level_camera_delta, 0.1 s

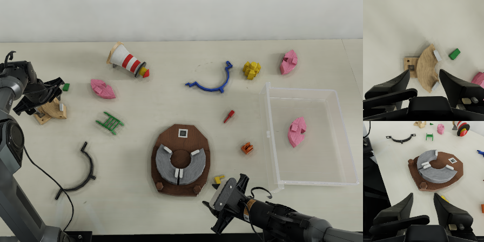R 85 768 126, -60 71 37, 53 0 85, 47. L -442 788 425, -13 98 12, 72 1 69, 68. Camera 834, 0 91 42, 100 0 0

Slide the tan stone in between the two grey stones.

R500500500500500500499 L498508502500501500501
